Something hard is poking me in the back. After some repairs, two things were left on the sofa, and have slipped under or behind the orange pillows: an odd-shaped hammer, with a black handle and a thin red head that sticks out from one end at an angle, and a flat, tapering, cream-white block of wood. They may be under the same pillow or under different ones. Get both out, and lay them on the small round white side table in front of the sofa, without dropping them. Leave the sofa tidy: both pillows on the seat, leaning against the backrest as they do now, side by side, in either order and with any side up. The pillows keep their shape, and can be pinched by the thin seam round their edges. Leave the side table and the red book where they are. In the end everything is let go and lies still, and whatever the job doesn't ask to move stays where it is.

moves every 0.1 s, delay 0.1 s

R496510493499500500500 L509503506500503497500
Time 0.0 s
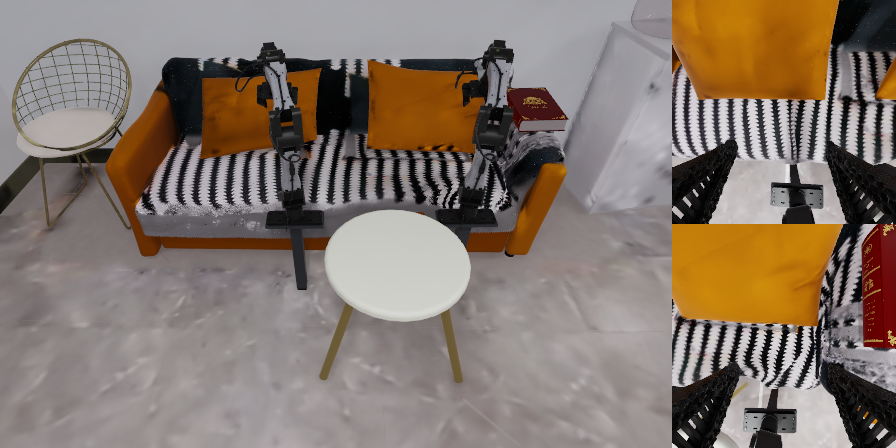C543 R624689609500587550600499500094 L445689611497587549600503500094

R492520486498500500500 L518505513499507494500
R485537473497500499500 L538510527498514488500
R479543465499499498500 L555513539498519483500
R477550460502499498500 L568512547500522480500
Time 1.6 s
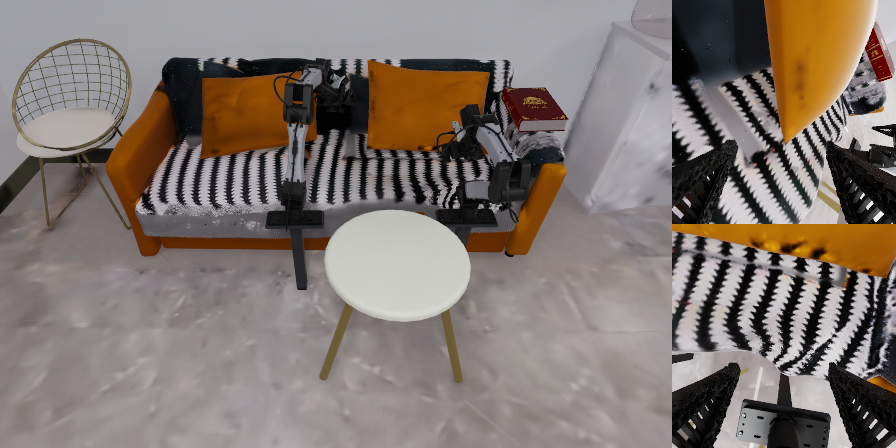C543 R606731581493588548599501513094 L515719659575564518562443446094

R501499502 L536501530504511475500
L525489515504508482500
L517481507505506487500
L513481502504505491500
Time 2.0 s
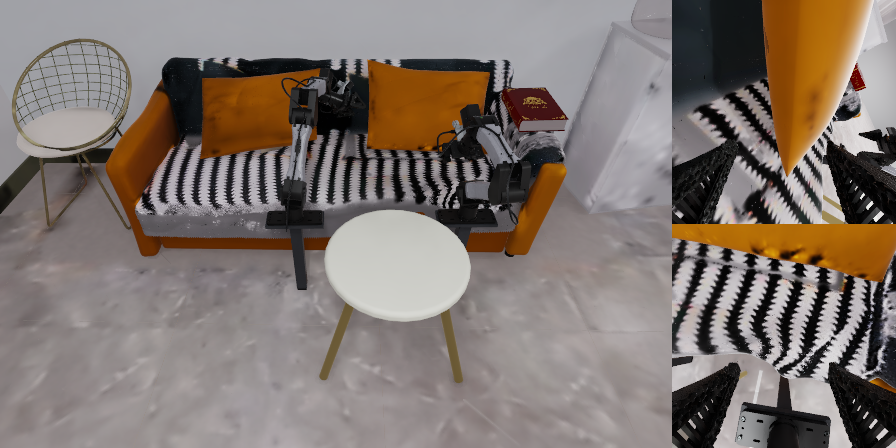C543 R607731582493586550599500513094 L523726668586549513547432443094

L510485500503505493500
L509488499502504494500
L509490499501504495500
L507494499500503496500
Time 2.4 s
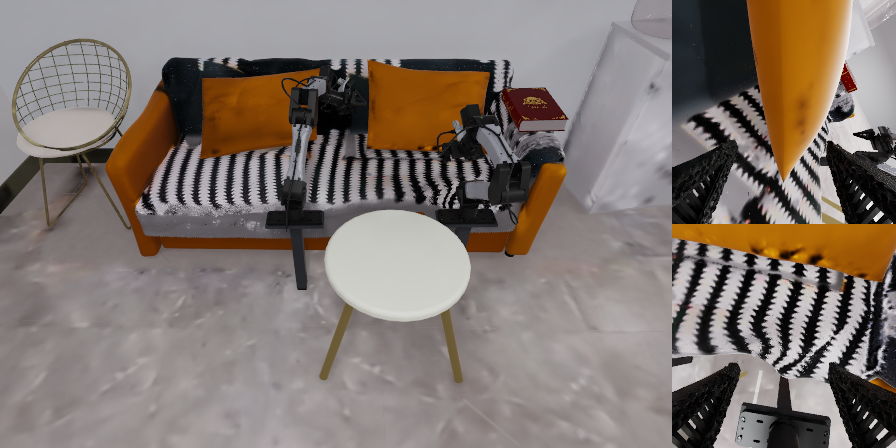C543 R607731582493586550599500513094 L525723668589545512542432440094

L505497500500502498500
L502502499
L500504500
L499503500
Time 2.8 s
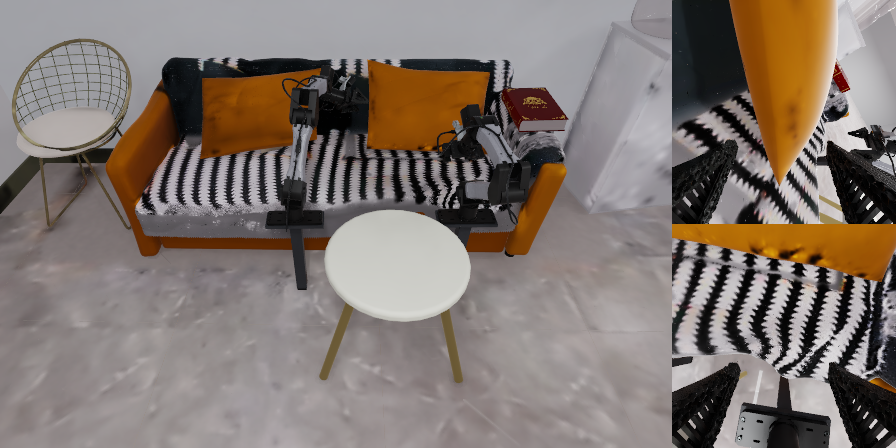C543 R607731582493586550599500513094 L526721668590542511539431439094

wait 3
L507505501
L516509502
L526513504
L533517506
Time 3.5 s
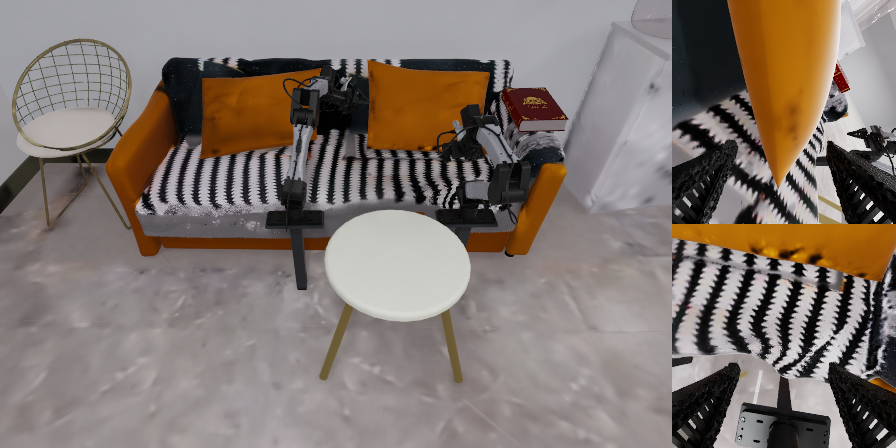C543 R607731582493586550599500513094 L529722668591541509538430439094

L531518508
L526516511501497502500
L513508513502496502500
L504501513504495502500
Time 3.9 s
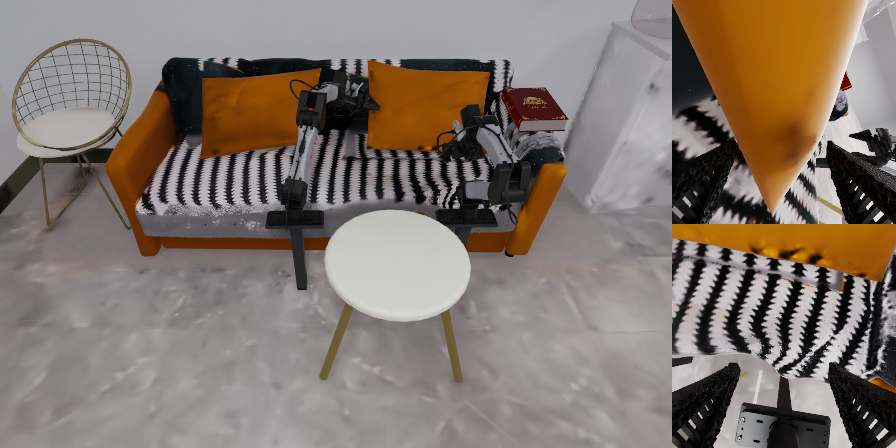C543 R607731582493586550599500513094 L540728666591541505536428441094

L497498511504495502500
L496498509504496502500
L496498508503496502500
L496499507503496502500
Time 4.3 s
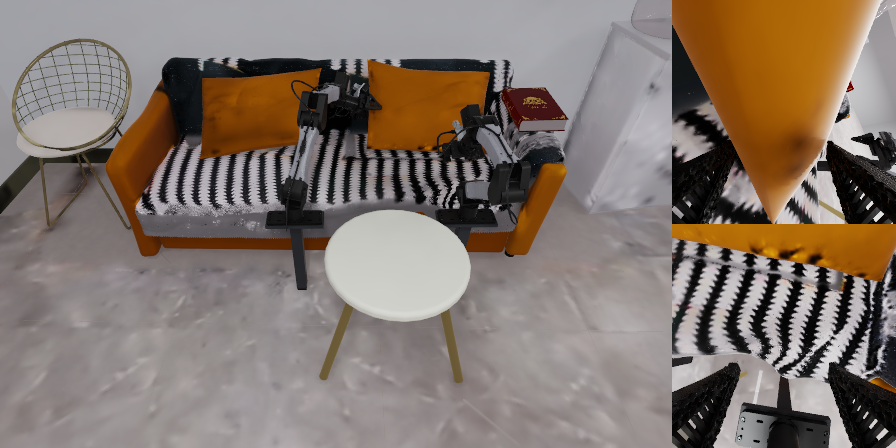C543 R607731582493586550599500513094 L541729668591541507537429441094

L496498506503497502500
L497498504502498501500
L497499502
L499499501
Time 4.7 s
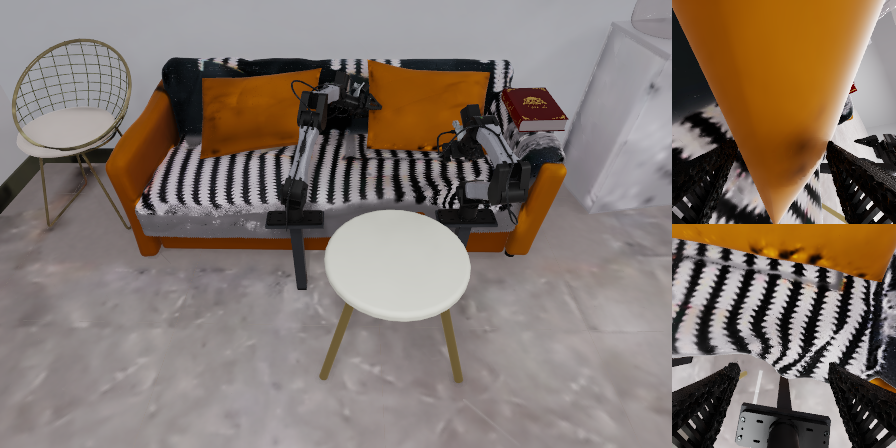C543 R607731582493586550599500513094 L541729669590542509538430440094

hold
hold
L498499499
L499499498
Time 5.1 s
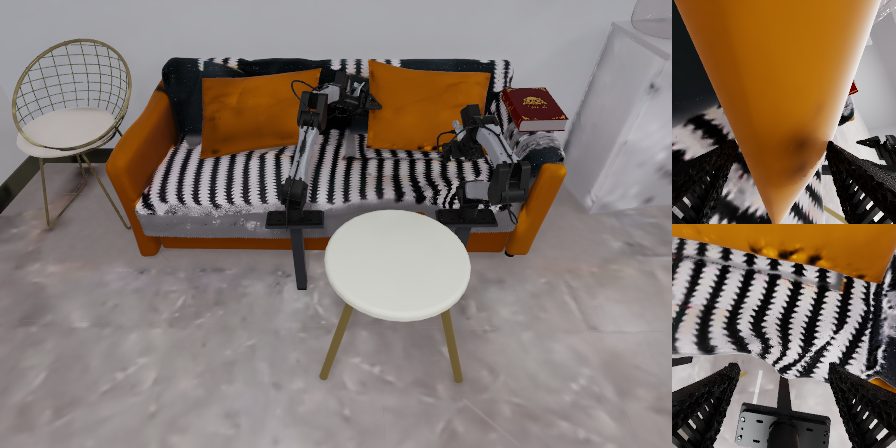C543 R607731582493586550599500513094 L541729670590542510539431439094

L499499498
L500499497
L499499498
L499498498
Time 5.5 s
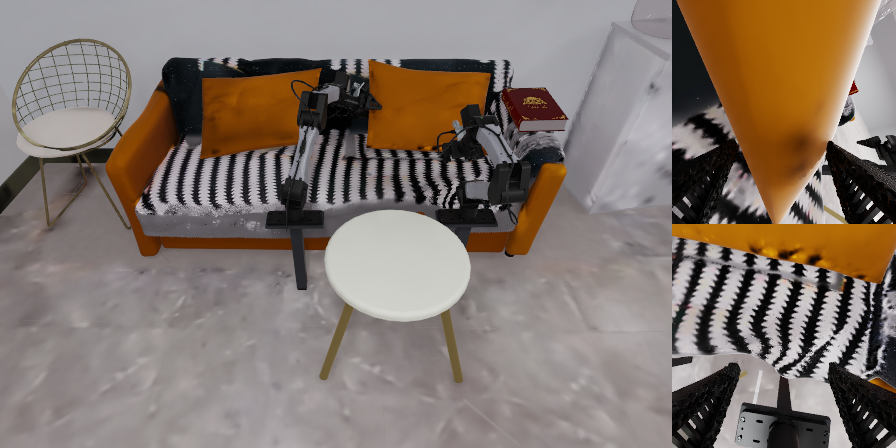C543 R607731582493586550599500513094 L541729669590542510539431440094

L500498499
L500498499
L500499499500500500460
L500498499500500500460
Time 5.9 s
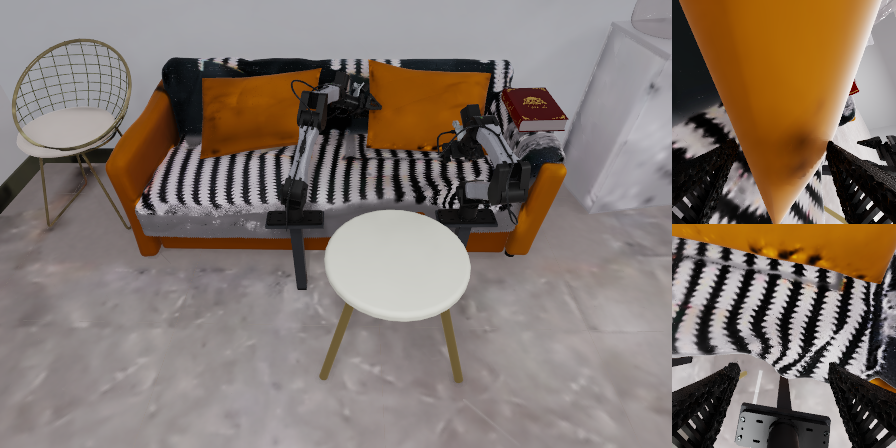C543 R607731582493586550599500513094 L541729669590542510539431440085

L500501499499500500460
L499506501500500501460
L499506504501499502460
L503502502502500501469
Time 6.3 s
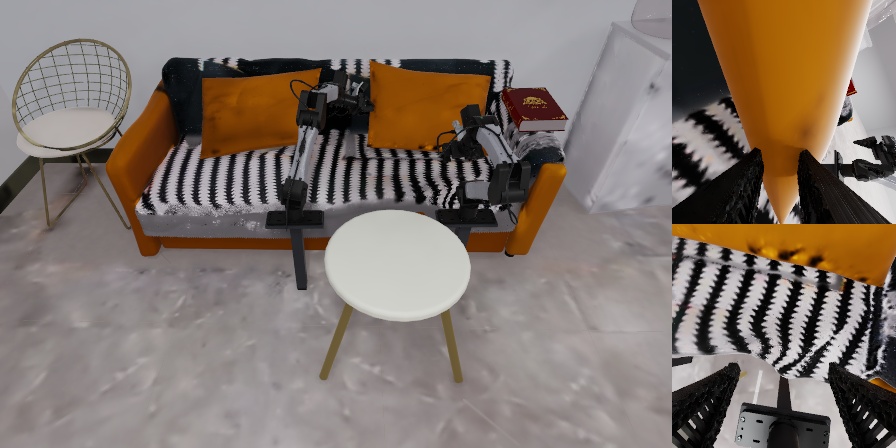C543 R607731582493586550599500513094 L539728669590542510540429442031

L503500502503501500470
L503500502503501500471
L503500502
L503500502
L503500502
L503500502
L503500502
L501493496500502499490
L500485490498504497490
L497475481495506496490
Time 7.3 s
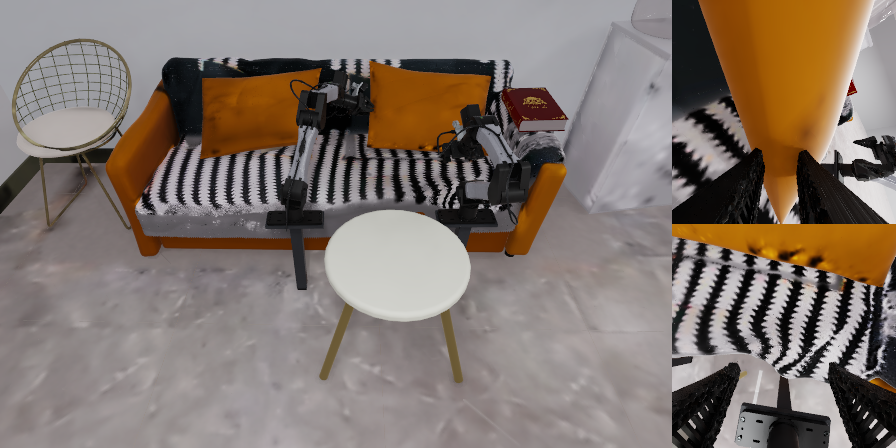C543 R607731582493586550599500513094 L539728669590543510540429442030

L494465472491508494490
L491455464488509492490
L489444459486510489490
L485429456485510486490
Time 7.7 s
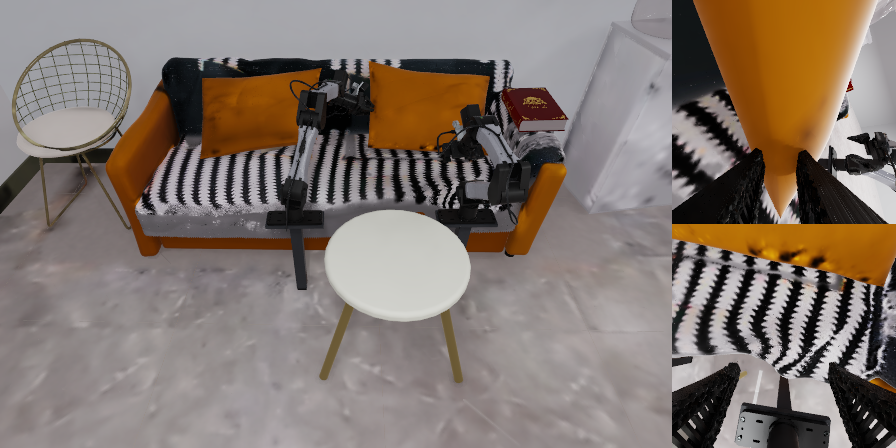C543 R607731582493586550599500513094 L539727665590544504539426445029

L483412454484509484490
L480394455482506480490
L475382458479502477490
L471375460477499476475
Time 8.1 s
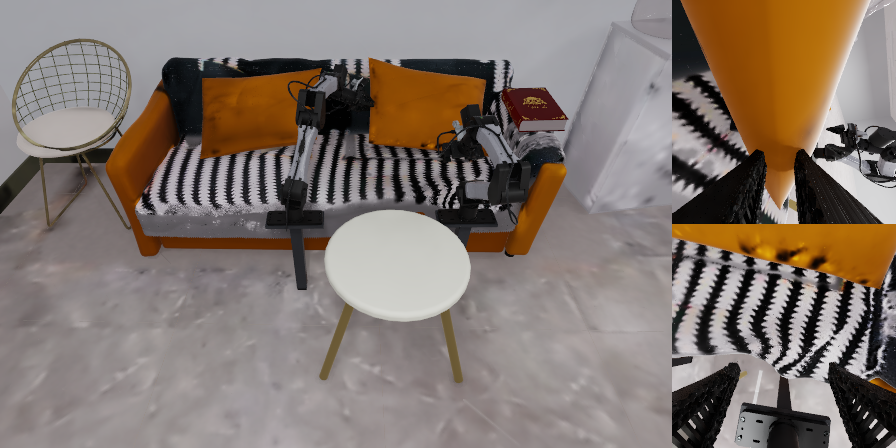C543 R607731582493586550599500513094 L538716658592540495533419451026

L469372462476497475476
L471375462478497476477
L476373457483499474477
L481364450491501473477
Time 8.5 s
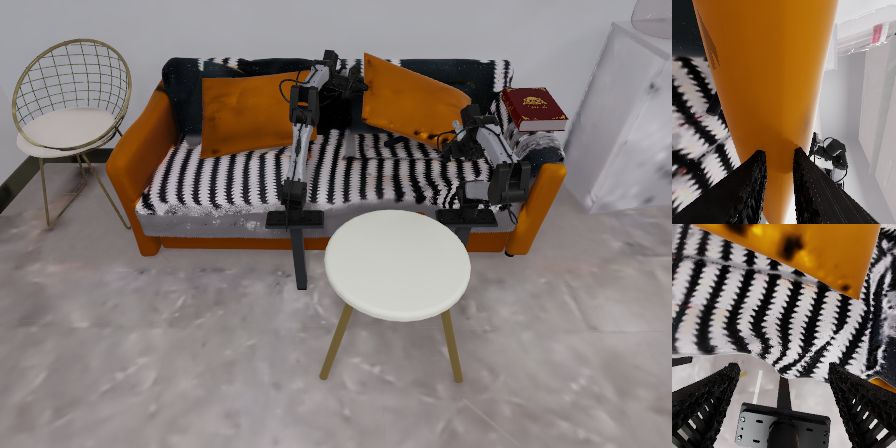C543 R607731582493586550599500513094 L531697655594534501534408479024

L484355444497502472490
L482344439502501473490
L480339434505501474490
L476341432507500477490
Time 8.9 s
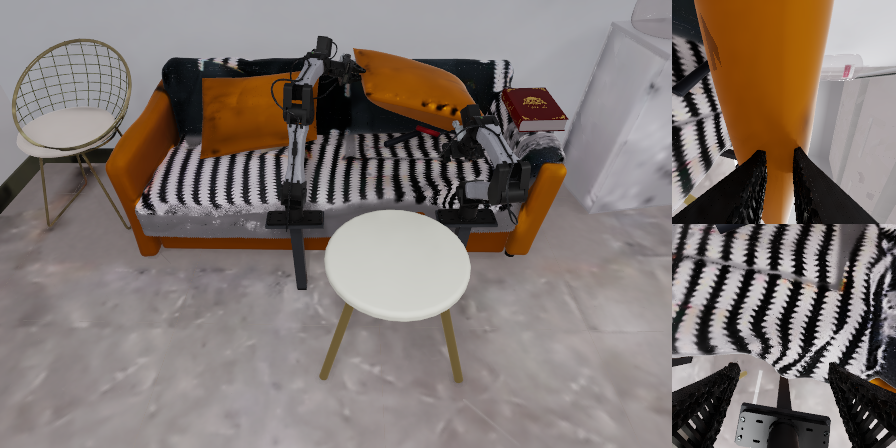C543 R607731582493586550599500513094 L528675650596525511525403502023

L473346431507498479490
L465363439507498482490
L456382443505497484490
L457410451504499487490
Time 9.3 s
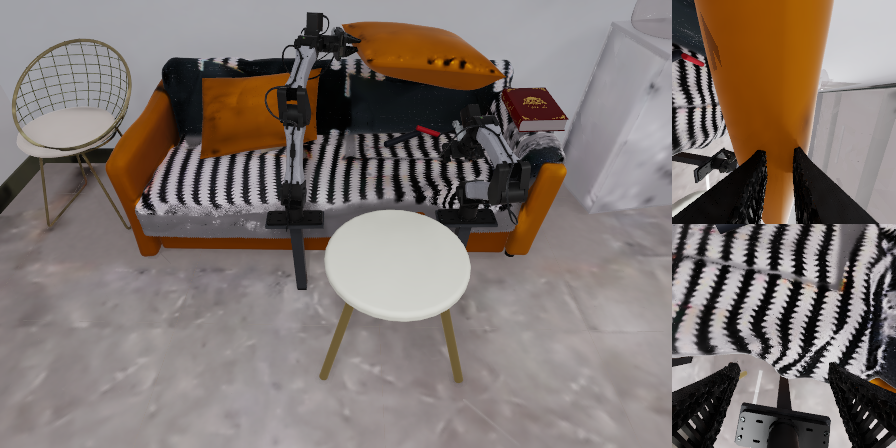C543 R607731582493586550599500513094 L522645643597513522511401507023

L463431456504502490490
L478447457506505493490
L490453455508509494490
L497456456510511495490
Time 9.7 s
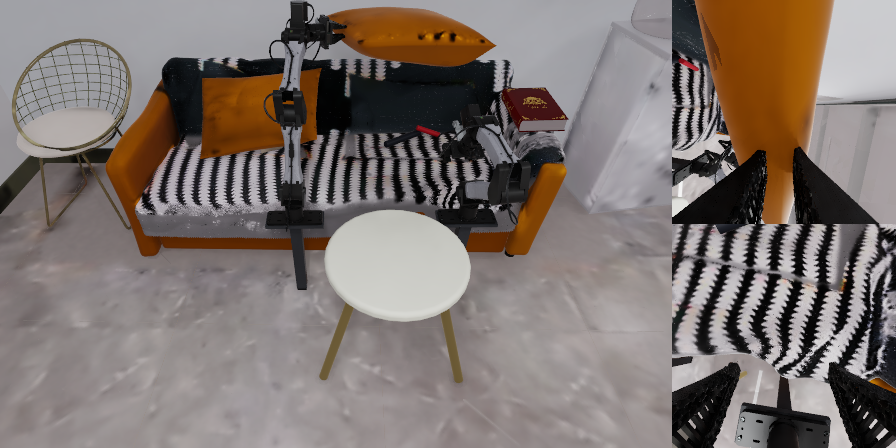C543 R607731582493586550599500513094 L510635644594509532505401514023

L499457456512511495490
L499456457513511496490
L499456458515510496490
L499457460515510496490
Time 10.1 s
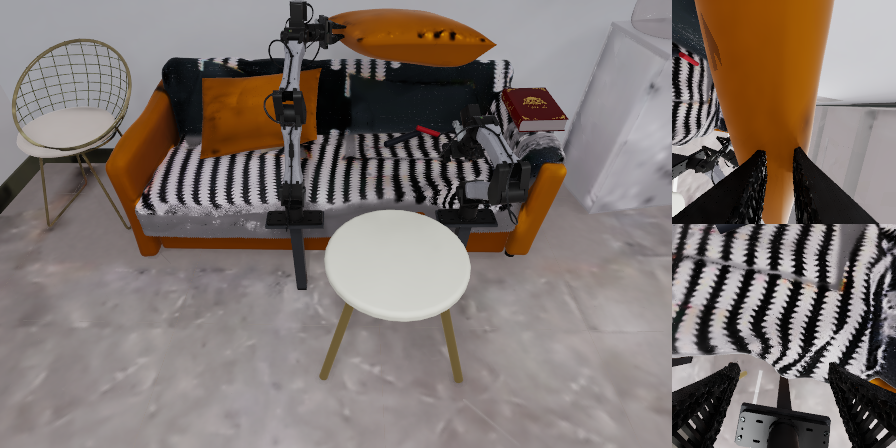C543 R607731582493586550599500513094 L510634642595509531504402517023

L501463464514510497490
L501470471514508498490
L500478481512506498490
L499488492509503499490
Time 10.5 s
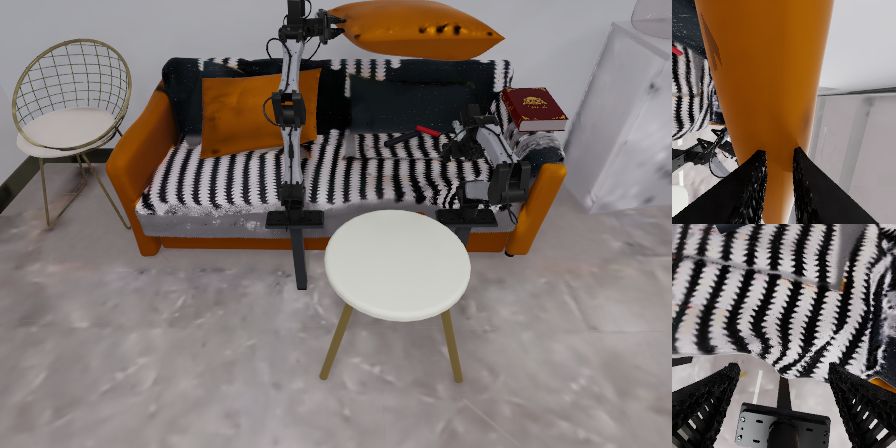C543 R607731582493586550599500513094 L510625633597504524501400510023

L499498504504500500490
L499509516498497500490
L498515524494494500490
L498515526494493500490
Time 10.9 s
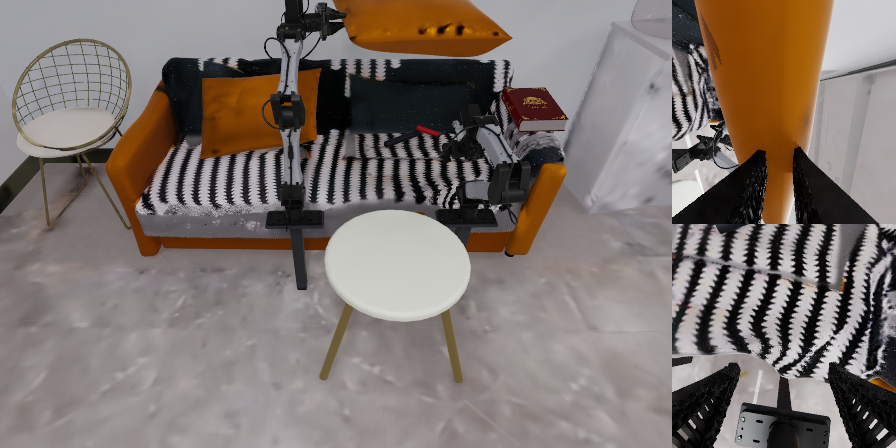C543 R607731582493586550599500513094 L510620626599500516500400498023

L498514524494493500490
L498511520495494500490
L499510516496496500490
L499508510496498501490
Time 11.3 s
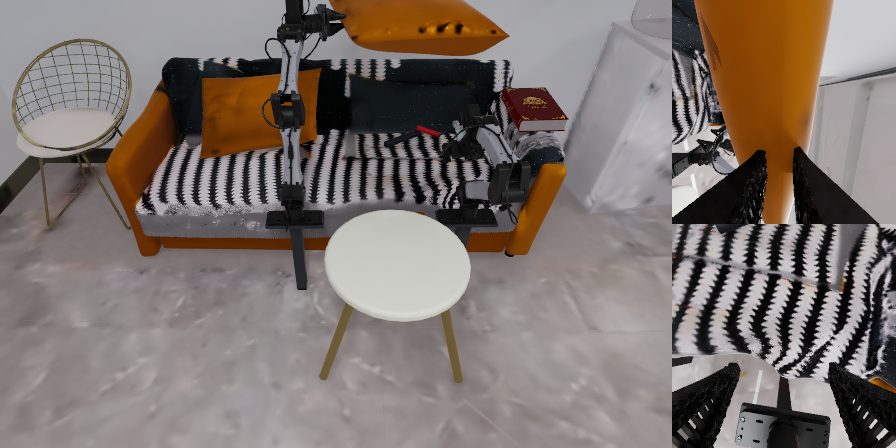C543 R607731582493586550599500513094 L510622630598500521500400501023

L500505504
L501500497
L501494489503502500490
L501488485506503500490
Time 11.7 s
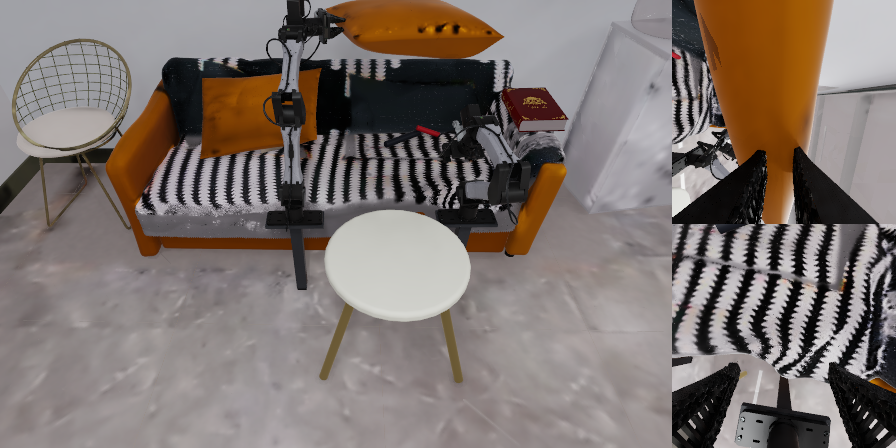C543 R607731582493586550599500513094 L510627636597503525501400510023

L502487484507504500490
L502487484507504500490
L502488484506504500490
L502489486505503500490
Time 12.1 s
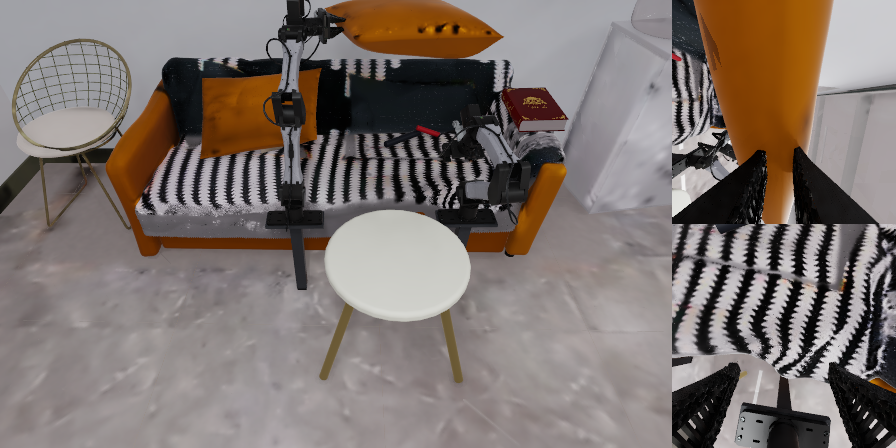C543 R607731582493586550599500513094 L510626636597503525501400508023

L501491488504502499490
L501492491503501499490
L500495495
hold
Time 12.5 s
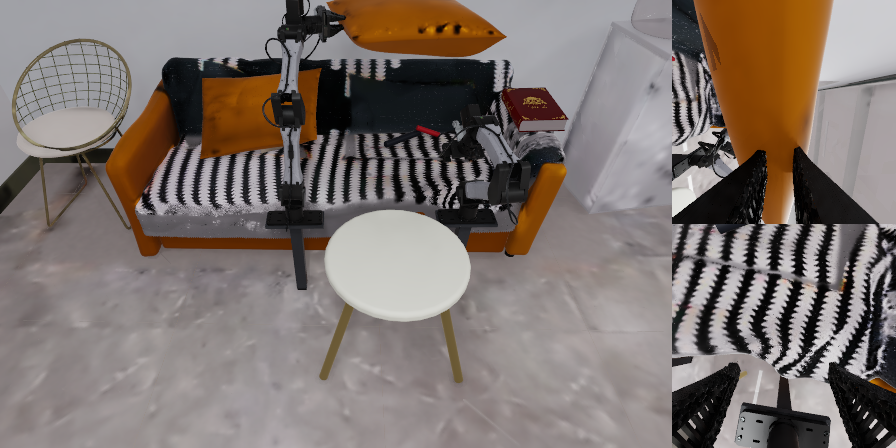C543 R607731582493586550599500513094 L510622632597501523501400502023

L500508509495499500490
L500511513493498500490
L500511514494497500490
L499511514494497500490
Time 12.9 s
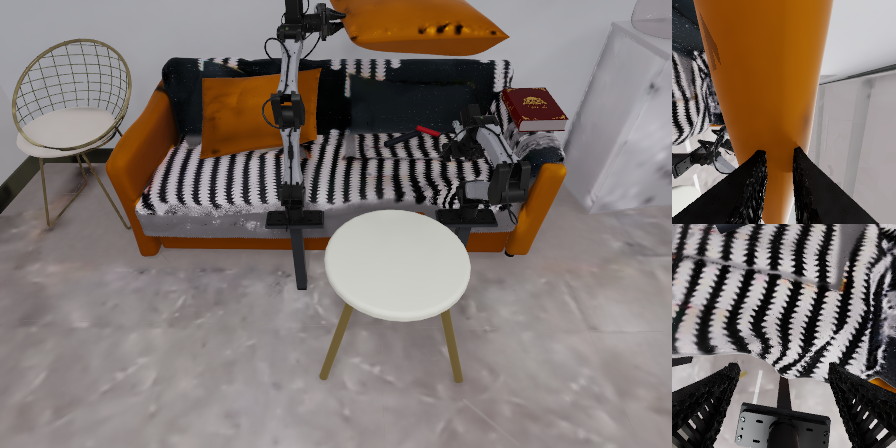C543 R607731582493586550599500513094 L510621629598500520500400499023

L499511514494497500490
L499511514495497500490
L500510512495497500490
L500508510496498500490
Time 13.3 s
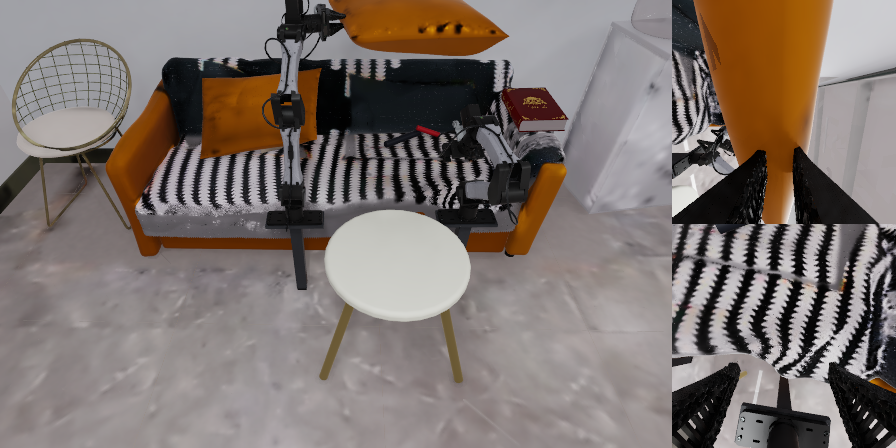C543 R607731582493586550599500513094 L510622630598501521500400501023

L500504506
hold
L501498497
L501496494502502500490
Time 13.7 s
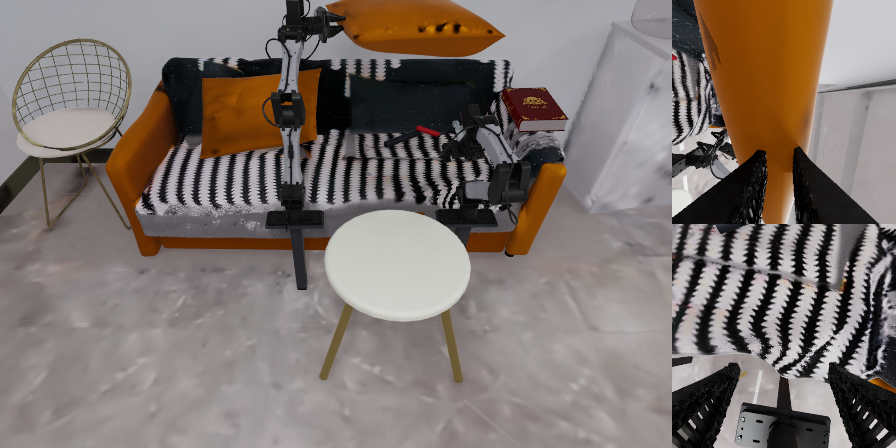C543 R607731582493586550599500513094 L510624634597502524501400506023

L501495493503503500490
L501495494503502500490
R496499510496504501500 L500496494503502500490
R491498521492507503500 L500495494503502500490
R485495539488513504500 L500496495502502500490
R480487555490518505500 L501496494503502500490
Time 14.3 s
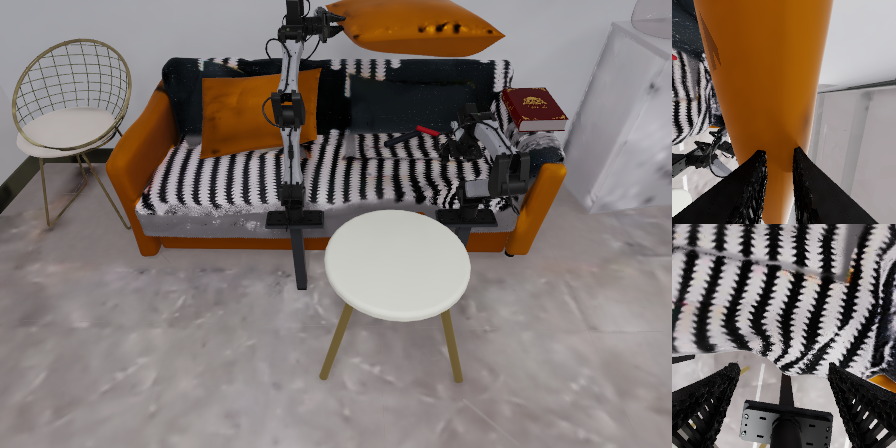C543 R606733584494591541599502510094 L510625634597502524501400506023

R476483569493524505500 L501496495
R474485575495528505500 L500496496
R472487580497532504500 L500496497
R471490582499535503500 L500497498
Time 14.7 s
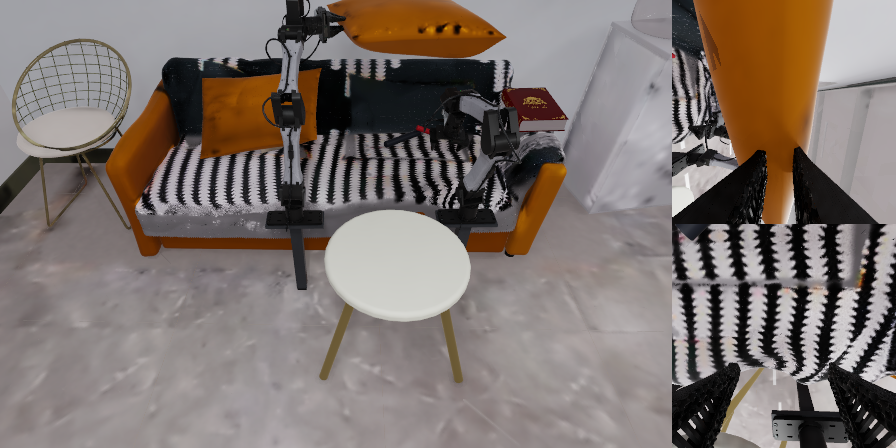C543 R599732604497596526599506490094 L510624633597502523501400505023

R470493583501537503500 L500497499
R471495581504539503500 L499498499
R471497580506540504500 L499498499
R472499577508541504500 L500498499
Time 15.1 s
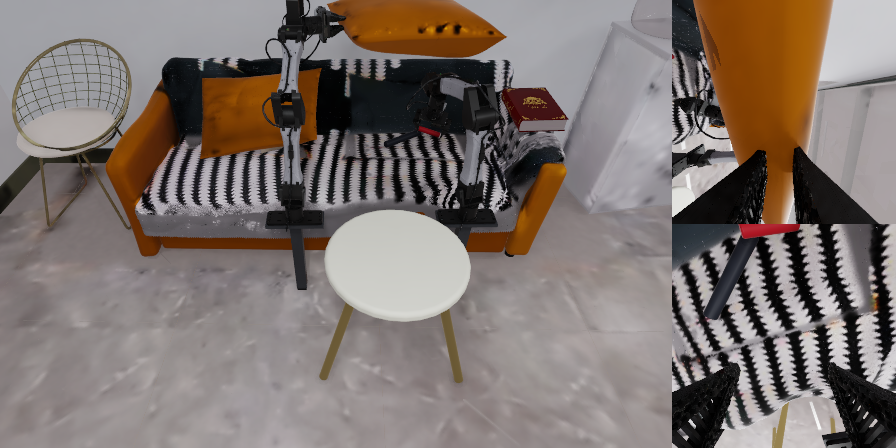C543 R590731632501596527590510458094 L510624633597501522500400505023

R473501572509540505500 L500498499
R475503568510539506500 L500498499
R482504551509533505500 L499498499
R488505536507527504500 L499498499
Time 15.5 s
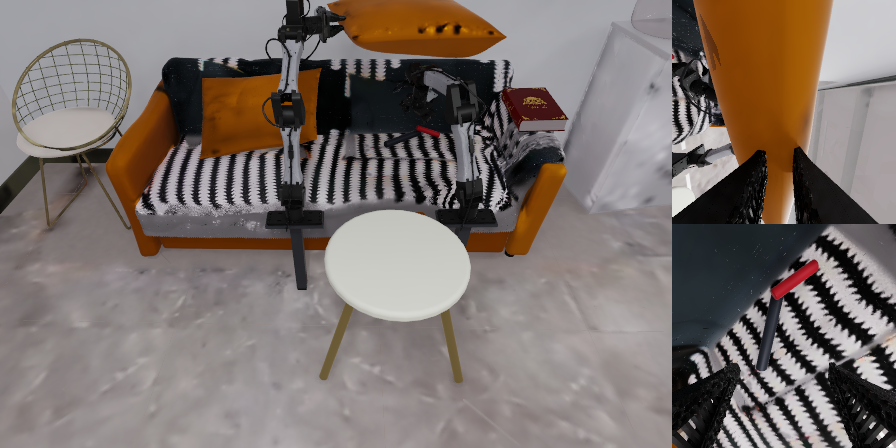C543 R581731659505592538569524432094 L510624633597501522500400505023

R496505515503518501500
R499503505501511499500
R501504499499506498500
R501504498498504497500
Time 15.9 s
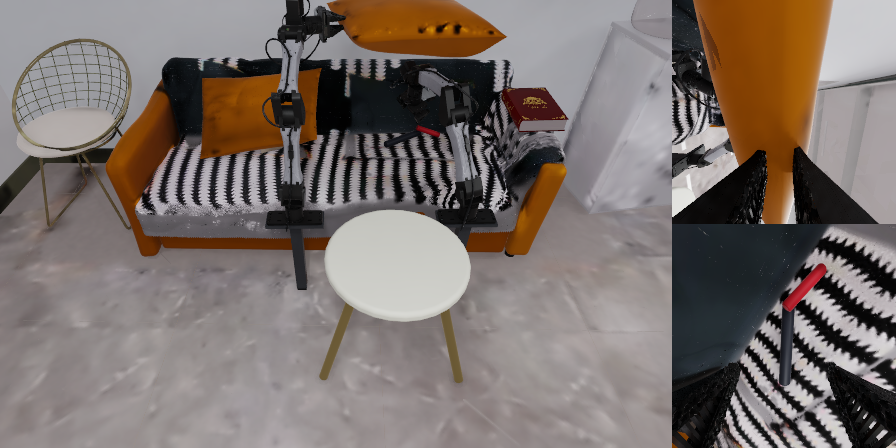C543 R579732666507591541556531423094 L510623633597501522500400504023

R501504498498503497500
R501504498498502497500
R500506497498502497500
R500505497498501497500
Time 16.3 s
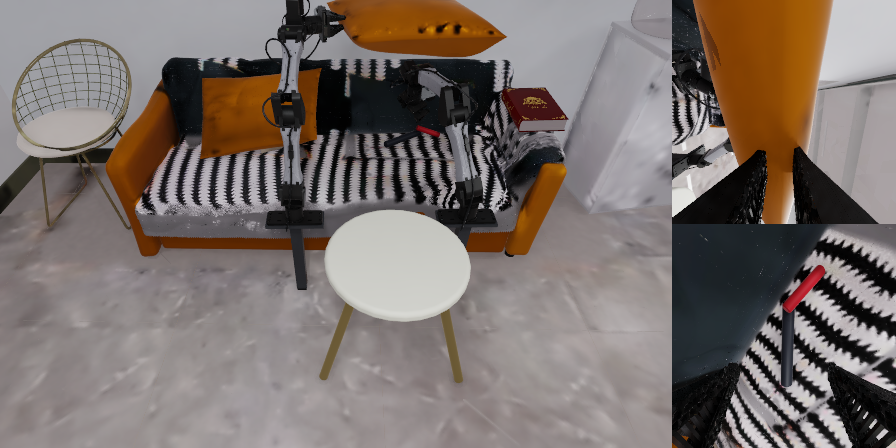C543 R579732666509591541554530422094 L510623633597501522500400504023

R500502498
hold
R501498500
hold
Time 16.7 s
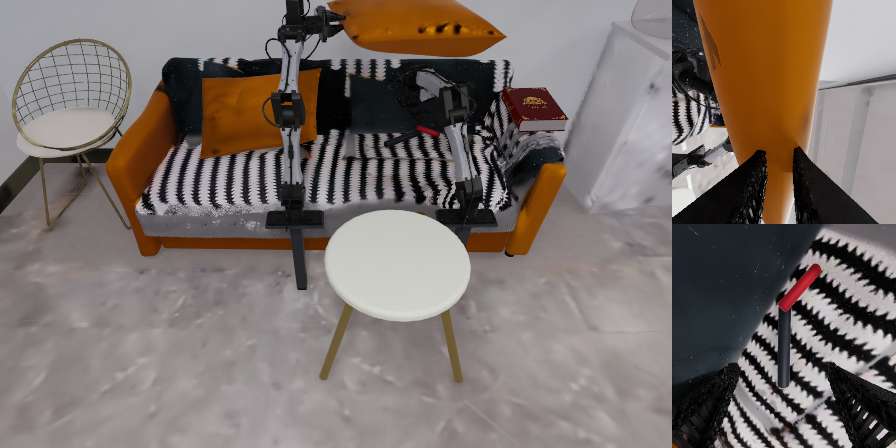C543 R579733665511591540554528421094 L510623633597501522500400503023

hold
hold
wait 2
R500511505498499501500
R500521509497499502500
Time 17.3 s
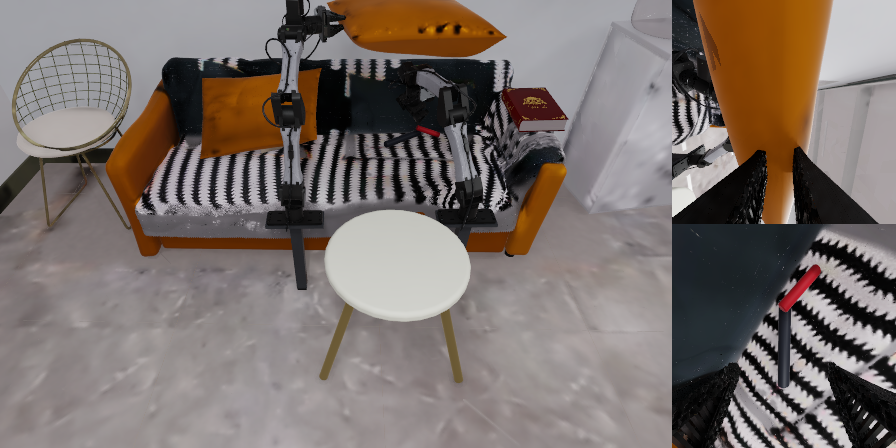C543 R579732665512591540554528421094 L510623633597501522500400503023

R498540515493498504500
R498553518490497505500
R499558521490496507500
R499557519491495507500
